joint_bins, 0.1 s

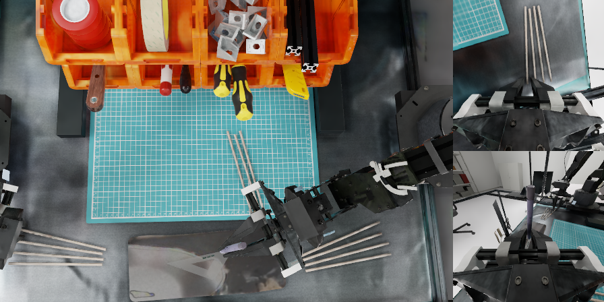R joints 24 20 47 0 -56 1, -198 -28 116, -41 89 -18, 91 42 0, 7. L joints -71 -12 72 46 24 -97, -159 349 14, -10 -34 -93, -96 26 1, 13. Camera -167 8 791, 19 -5 -98, -3 -100 5

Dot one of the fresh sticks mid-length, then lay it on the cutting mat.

128 128 128 128 128 128 0 128 128 128 128 128 128 47
